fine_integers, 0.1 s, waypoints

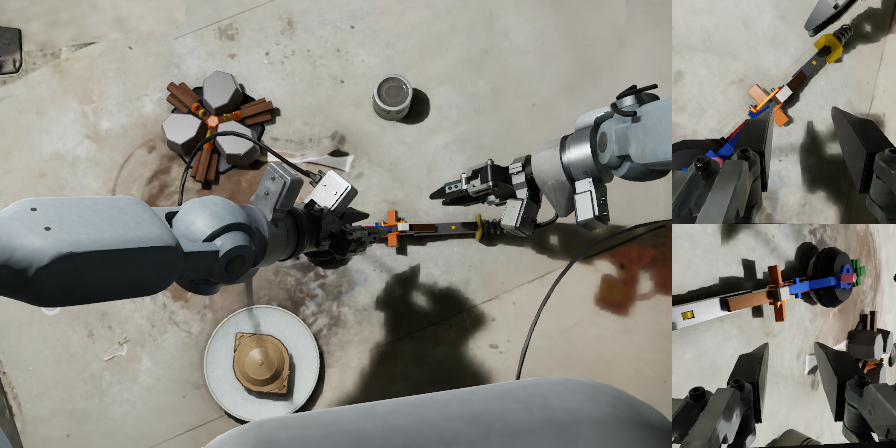R 363 -175 90, 3 76 -65, 19 63 75, 32. L 330 -64 138, 13 -67 -73, -73 -56 39, 38. Camera 117 19 1204, 20 -3 -98, -14 -99 0
36276,-17491,9041,-2834,-27930,-12966,3180,32981,-6392,13822,22799,-9336,5246,3759

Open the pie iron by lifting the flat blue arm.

35479,-17549,8848,-7172,-28402,-12600,3242,33295,-5987,13340,21645,-13149,5132,3790
